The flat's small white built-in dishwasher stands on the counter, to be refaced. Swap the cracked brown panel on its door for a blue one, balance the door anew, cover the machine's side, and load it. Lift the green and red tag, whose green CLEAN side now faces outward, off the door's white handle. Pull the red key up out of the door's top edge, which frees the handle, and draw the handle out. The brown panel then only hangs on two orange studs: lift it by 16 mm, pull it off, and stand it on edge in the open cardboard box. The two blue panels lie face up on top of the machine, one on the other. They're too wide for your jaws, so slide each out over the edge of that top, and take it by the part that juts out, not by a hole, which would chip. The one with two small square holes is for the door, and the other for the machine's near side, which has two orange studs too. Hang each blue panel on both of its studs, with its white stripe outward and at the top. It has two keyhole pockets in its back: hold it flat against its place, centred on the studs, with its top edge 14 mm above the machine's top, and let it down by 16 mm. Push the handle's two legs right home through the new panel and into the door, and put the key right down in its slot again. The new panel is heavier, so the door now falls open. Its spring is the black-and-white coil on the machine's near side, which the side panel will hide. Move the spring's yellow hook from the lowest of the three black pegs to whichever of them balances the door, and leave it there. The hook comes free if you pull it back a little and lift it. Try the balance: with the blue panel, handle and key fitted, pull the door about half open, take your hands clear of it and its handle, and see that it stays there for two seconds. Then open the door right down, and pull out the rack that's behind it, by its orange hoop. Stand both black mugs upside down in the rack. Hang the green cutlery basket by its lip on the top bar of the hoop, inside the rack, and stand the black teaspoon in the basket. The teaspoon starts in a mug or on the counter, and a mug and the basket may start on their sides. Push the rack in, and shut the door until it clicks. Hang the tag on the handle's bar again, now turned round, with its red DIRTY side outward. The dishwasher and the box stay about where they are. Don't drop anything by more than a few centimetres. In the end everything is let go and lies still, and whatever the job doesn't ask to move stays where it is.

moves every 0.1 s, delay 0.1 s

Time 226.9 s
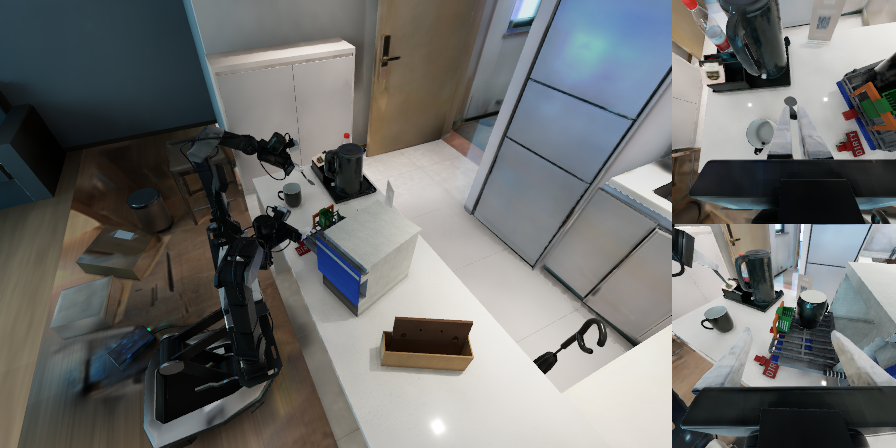C545 R468701458557517580581500442101 L463696533571563532534509407013

L523469468498519500490
L522473468499518499490
L516481477499511499490
L517486475499511499490
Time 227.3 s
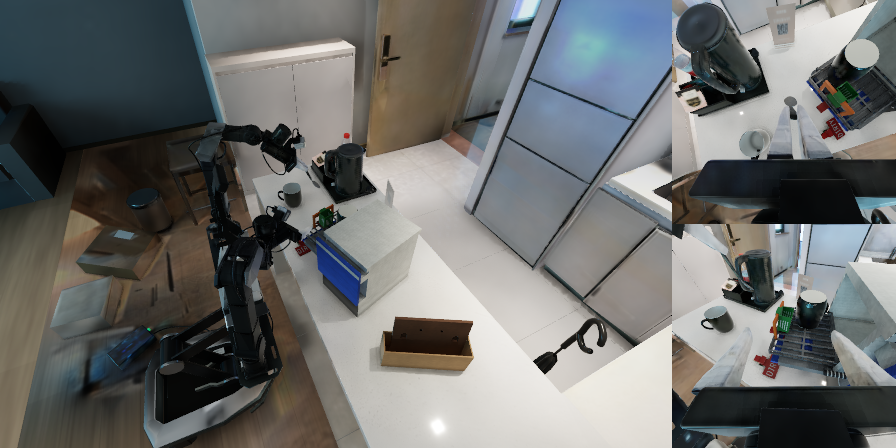C545 R468701458557517580581500442101 L470688521573567513510508401013

L518488469498515500490
L517490474499512499490
L517493474499511499490
L517496470498513500490
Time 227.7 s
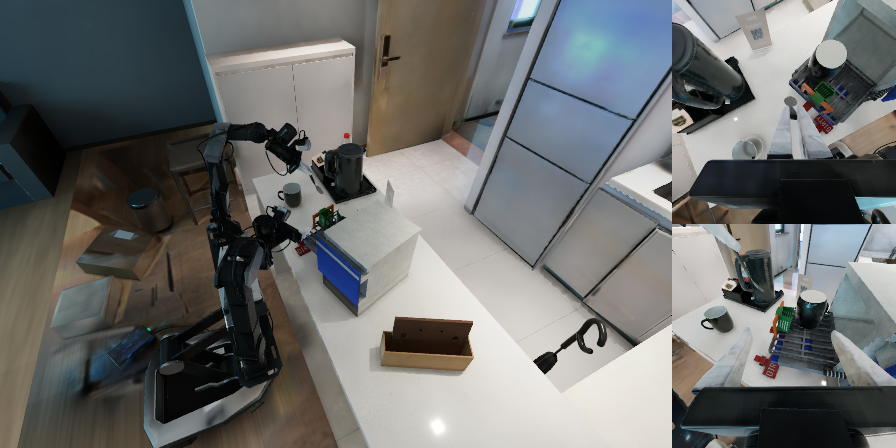C545 R468701458557517580581500442101 L474687511572570499493505400013

L517497469498512500490
L515500475499509500490
L513499479499508499490
L511499483499506498490
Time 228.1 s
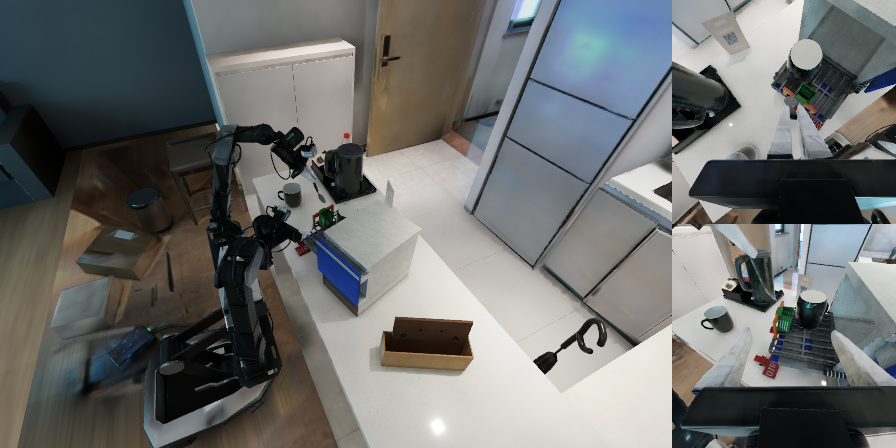C545 R468701458557517580581500442101 L479689501567573487478502402013

L510498486499505498490
L508497488500504498490
L508496491500503498490
L507496491499503497490
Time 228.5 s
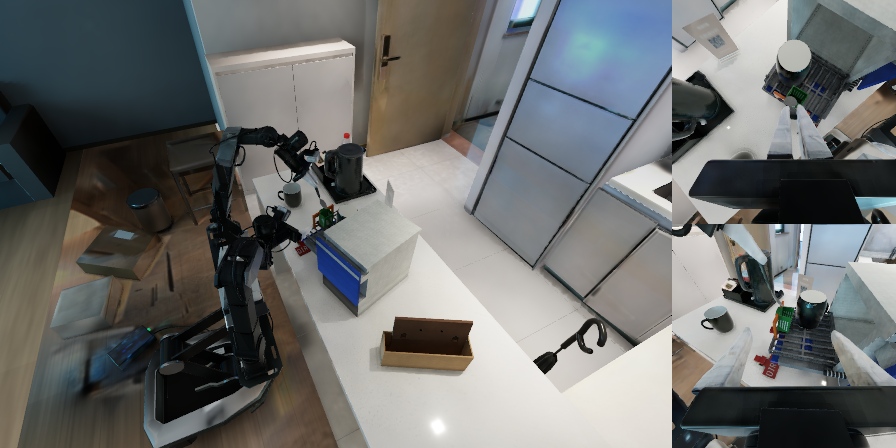C545 R468701458557517580581500442101 L481690496565574482472501404013

L508495492499503497490
L507495492500503497490
L508496492500503498490
L506495494500502497490
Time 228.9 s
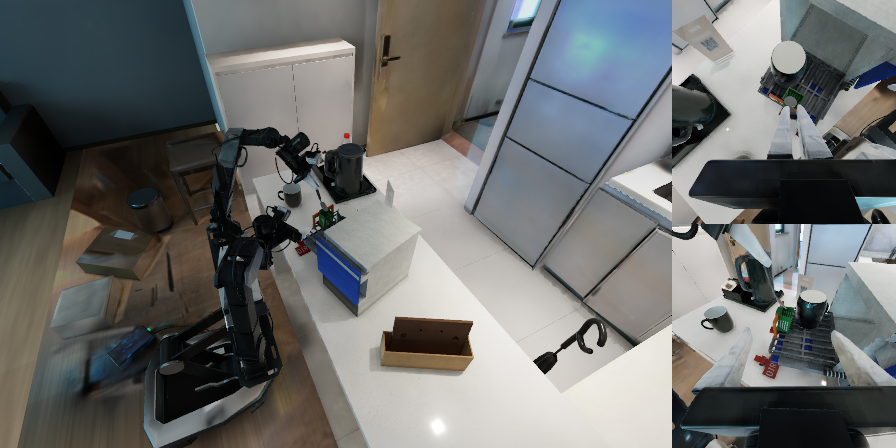C545 R468701458557517580581500442101 L482691494563575479469500405013

L506494497500501496490
L504493498500500496490
L504493498500500497490
L504493498500500497490
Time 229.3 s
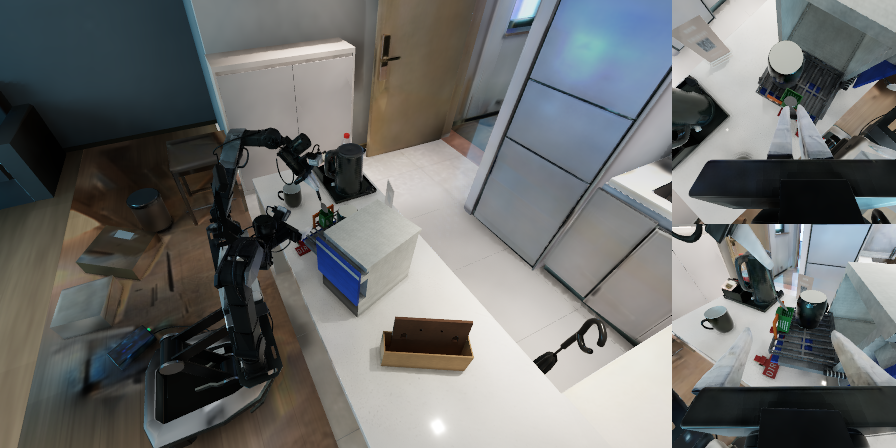C545 R468701458557517580581500442101 L482692493563575478468500405013

L504492499500500496490
L504495499499500497490
L502497500
hold
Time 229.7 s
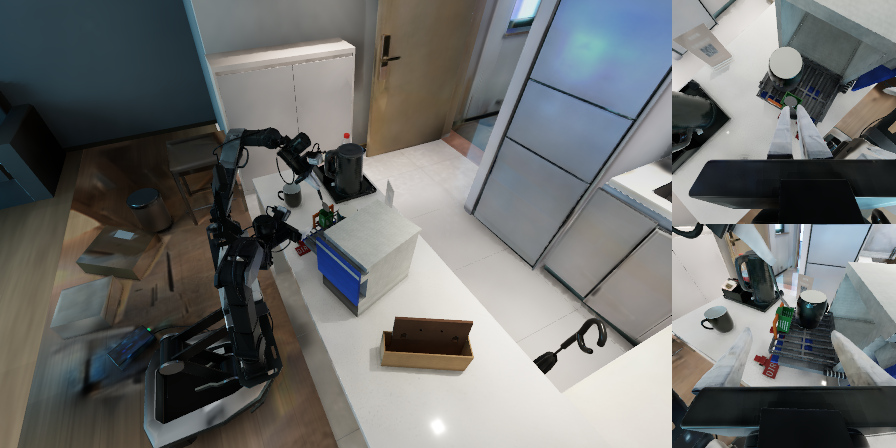C545 R468701458557517580581500442101 L483690492565573478467500405013

hold
L499501498502500500490
L499503496504500501490
L498504493504500502490
L499505493504500502490
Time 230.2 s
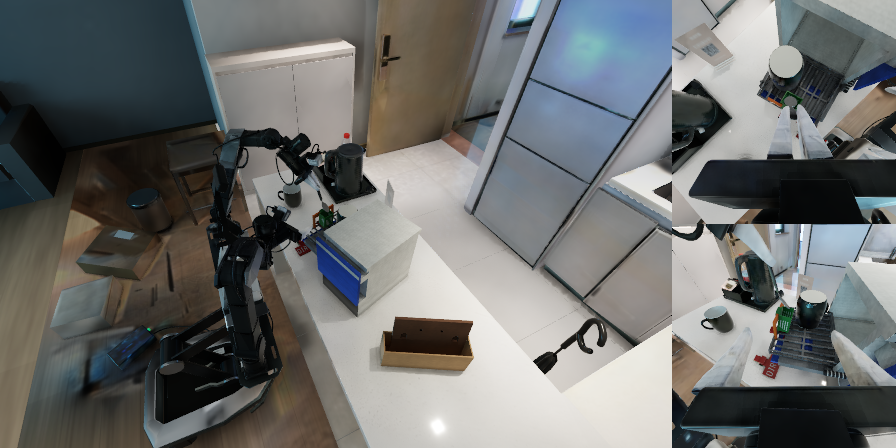C545 R468701458557517580581500442101 L483691491564574480468503405013

L500506494504500502490
L501507494504500502490
L503506494504500502490
L504506493503500502490
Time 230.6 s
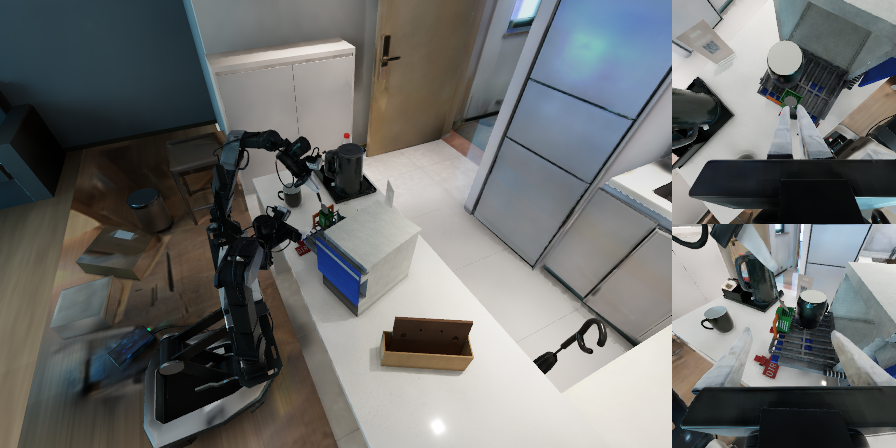C545 R468701458557517580581500442101 L482692490563576485468507405013

L504507493503500502490
L503507494503500501490
L503507495504499501490
L503507495504499502490
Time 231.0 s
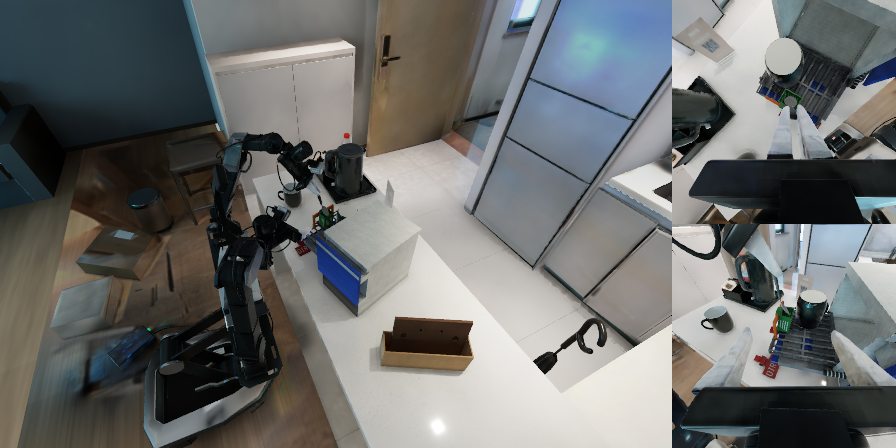C545 R468701458557517580581500442101 L484694488562578489469511406013

L503509494504500502490
L503509495503500502490
L502507496503500501490
L502508496503499501490
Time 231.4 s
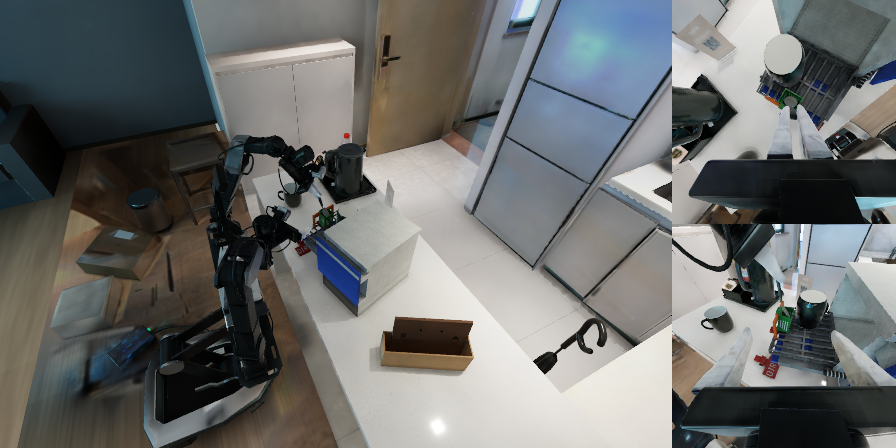C545 R468701458557517580581500442101 L484697487560580493470515406013

L501508496503499501490
L501510496503500502490
L502511496503500502490
L502510496
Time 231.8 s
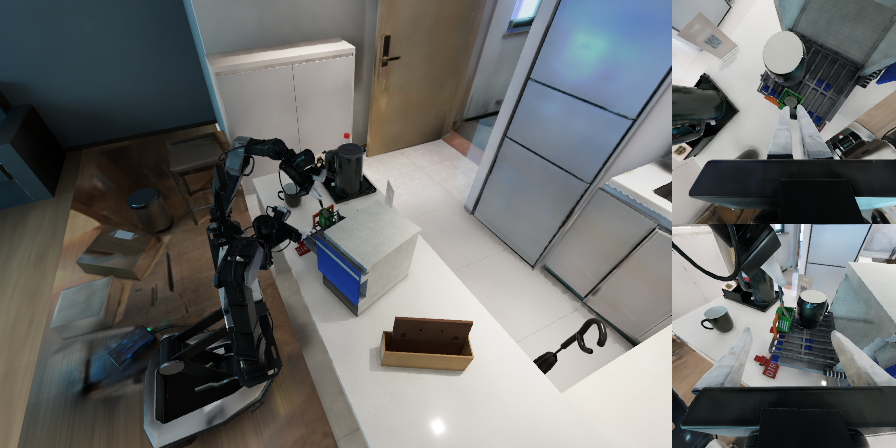C545 R468701458557517580581500442101 L485699486560580497471519406013

L500510497
L499509499
L498509500
L498507500500499499490
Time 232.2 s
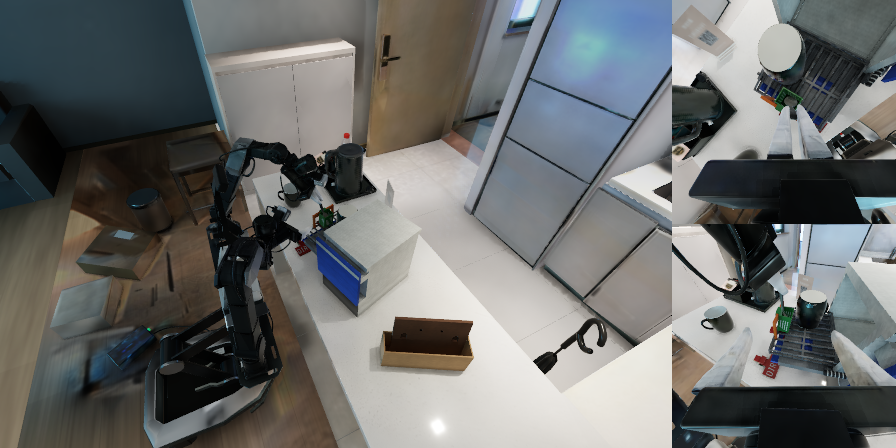C545 R468701458557517580581500442101 L485702485558581498470519407013

L499507500
L498507499
L499507500
L498508500
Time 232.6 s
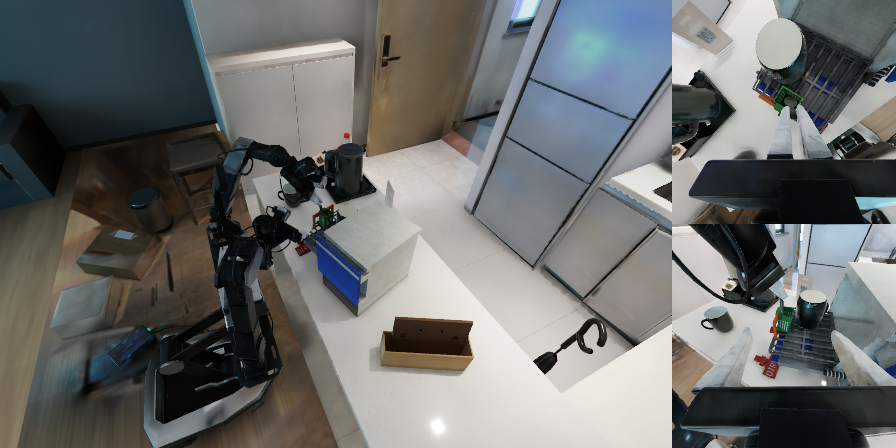C545 R468701458557517580581500442101 L485705485559581499471520406013

L498508500
L499507500500500499490
L500504500
L499503500
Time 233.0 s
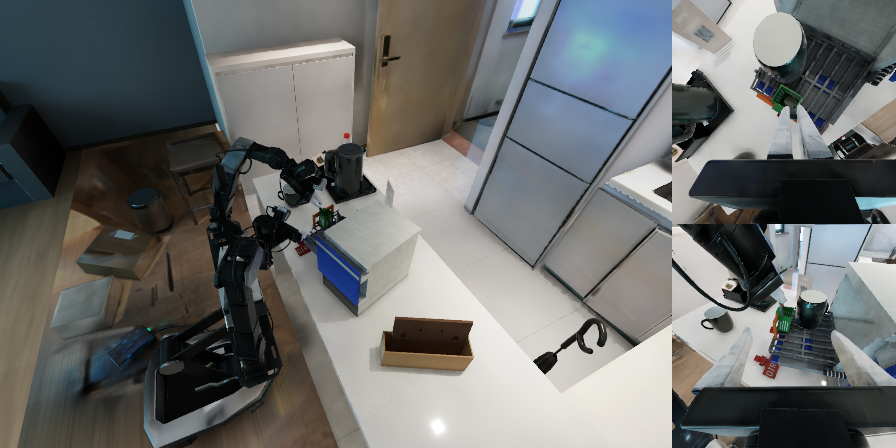C545 R468701458557517580581500442101 L484707485560580499472520406013

hold
hold
hold
hold
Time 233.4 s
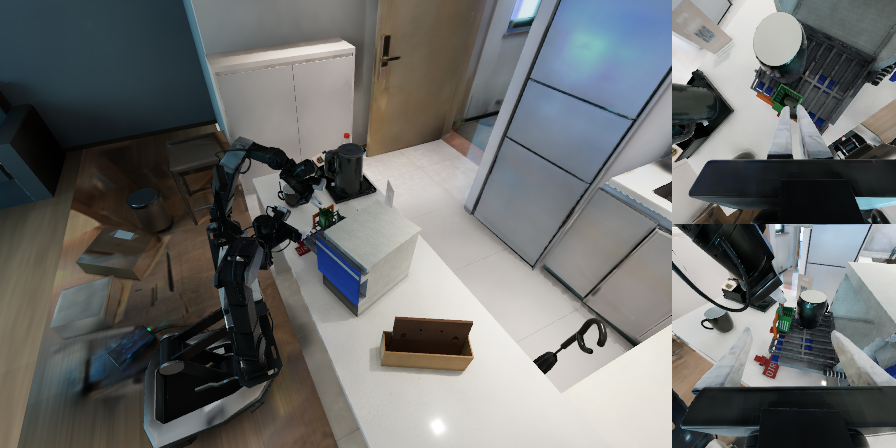C545 R468701458557517580581500442101 L484707485560580499472520406013

hold
L500501500500500500522
L500501500500500500522
L500501500500500501518
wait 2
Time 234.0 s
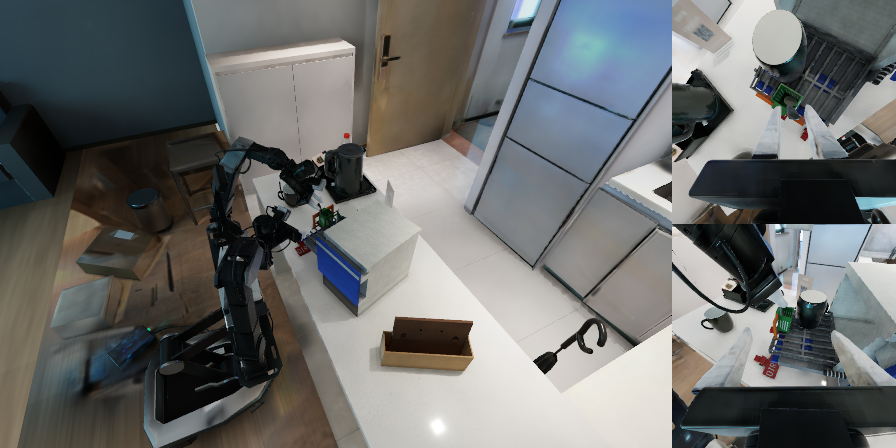C545 R468701458557517580581500442101 L484708485560580499472520406034

hold
hold
L496483500
L492468500
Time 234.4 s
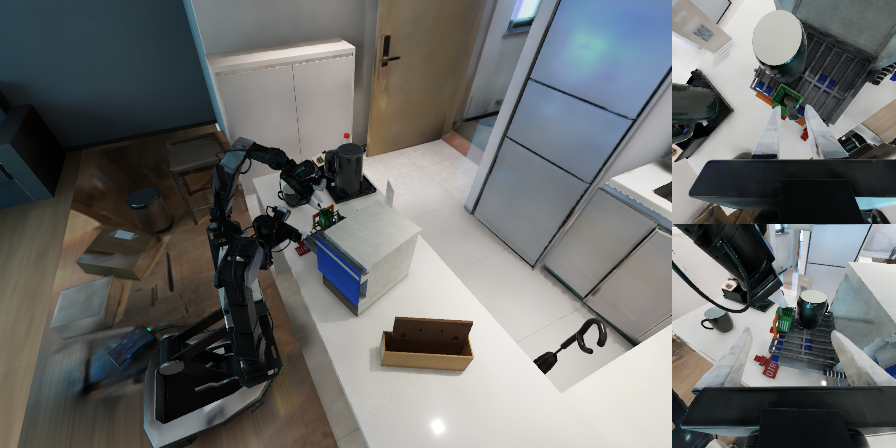C545 R468701458557517580581500442101 L484707485559581499471520406034

L482471507501500502500
L473484514501500505500
L479496512501500506500
L484507517501499507540
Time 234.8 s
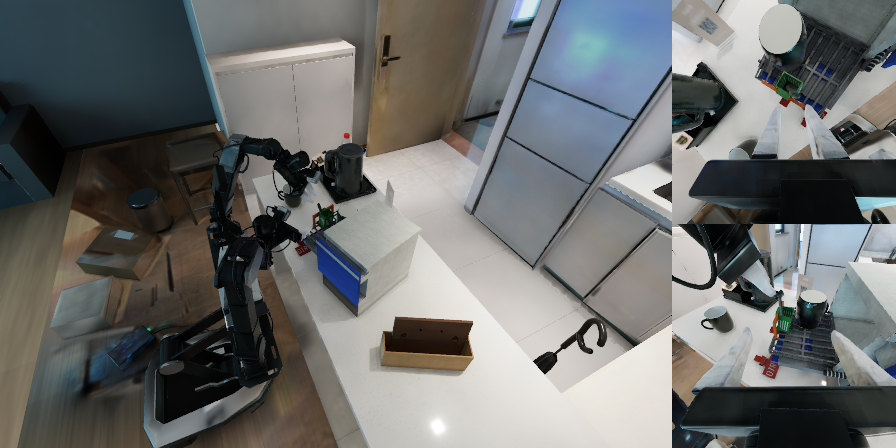C545 R468701458557517580581500442101 L477699488555583500470520407034

L484518522501498510540
L480524528501497512540
L486515520500498508534
L487514522499498507522
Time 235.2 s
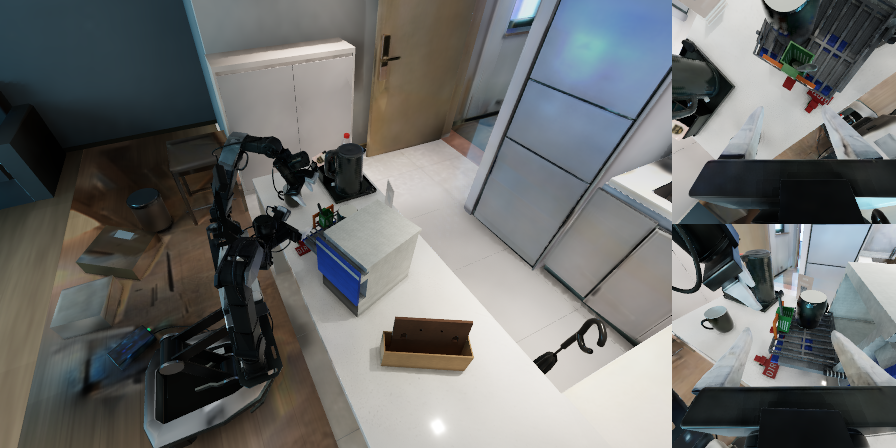C545 R468701458557517580581500442101 L471706495545589502470517406086

L485516526498498508509
L482520533499497510500
L487513523499497507500
L489512523498497506500
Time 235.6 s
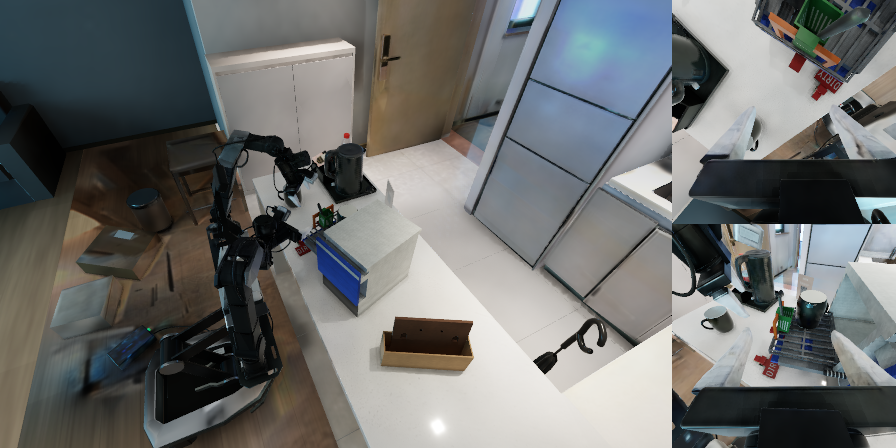C545 R468701458557517580581500442101 L466712504535594501470512406101

L488513528496497505500
L486517536496496506500
L490511526498496504500
L491510525498496503500
